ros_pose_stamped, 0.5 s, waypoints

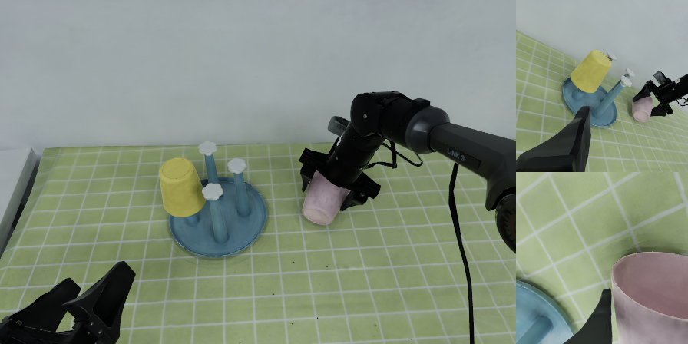R 462 -83 36, 12 22 -97, -41 -88 -25, 70. L 211 223 207, 92 -33 -20, -15 -80 59, 100. Camera 29 40 575, 67 0 -74, -2 -100 -2
right_pose: {position: {x: 0.4620, y: -0.0833, z: 0.0360}, orientation: {x: -0.968, y: 0.218, z: -0.036, w: 0.122}}
right_gripper: {position: 0.0702}
left_pose: {position: {x: 0.2106, y: 0.2228, z: 0.2072}, orientation: {x: 0.767, y: 0.116, z: 0.557, w: 0.298}}
left_gripper: {position: 0.1004}

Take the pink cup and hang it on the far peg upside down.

right_pose: {position: {x: 0.4559, y: -0.0726, z: 0.1862}, orientation: {x: -0.894, y: 0.325, z: -0.187, w: 0.247}}
right_gripper: {position: 0.0289}
left_pose: {position: {x: 0.2750, y: 0.1569, z: 0.2689}, orientation: {x: 0.706, y: 0.294, z: 0.429, w: 0.481}}
